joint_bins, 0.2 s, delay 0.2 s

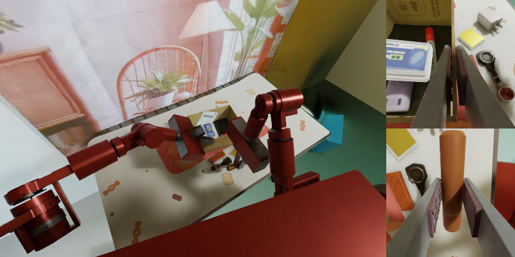R joints 125 -98 -89 -102 -10 137 81, 365 -269 81, 0 0 -100, -99 -11 0, 20. L joints -134 -115 165 -43 -64 33 39, 483 -205 93, 8 -79 -61, -100 -5 -6, 4. Torso joints 512. Base. Head -17 52. Camera 111 -17 692, 59 -18 -79, -29 -96 0

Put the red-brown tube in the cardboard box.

142 130 131 140 128 129 113 23 128 128 128 128 128 128 128 0 128 128 128 128 128 128
